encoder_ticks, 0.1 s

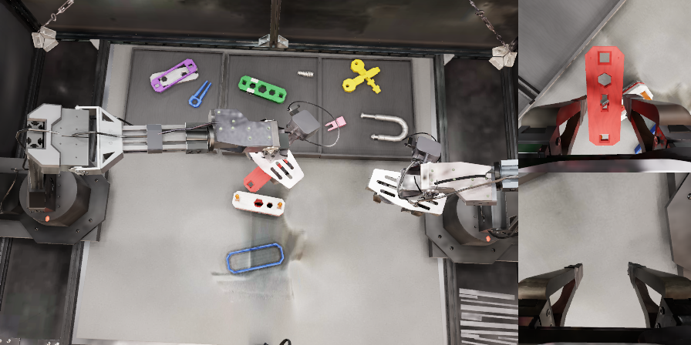R joints -2 -25 51 -2 64 107, 12 -269 102, -1 0 -100, -32 -95 0, 49. L joints 8 24 -11 2 77 -36, 72 -1 119, 0 -2 -100, -71 -70 1, 37. Camera -164 10 1061, 23 1 -97, 5 -100 0
2024,1767,2631,2030,2773,3269,49,2139,2327,1922,2071,2922,1642,37

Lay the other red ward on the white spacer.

2024,1767,2631,2030,2773,3269,49,2120,2317,1948,2070,2914,1749,0
